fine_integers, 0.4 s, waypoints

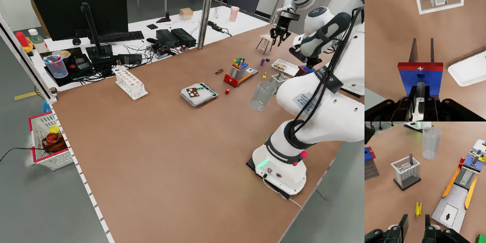R 460 -190 199, -36 65 -67, 84 54 7, 30. L 192 -117 190, -20 -53 -82, 92 -40 3, 16. Camera 4 1103 672, 47 -47 -75, -64 -76 8
46034,-19030,19925,-11031,-21094,-5778,2983,19250,-11712,18985,22683,14678,-6800,1592

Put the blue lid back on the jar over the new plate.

46040,-19039,19924,-11042,-21097,-5777,3060,26193,-1137,26823,21598,16044,-6806,0
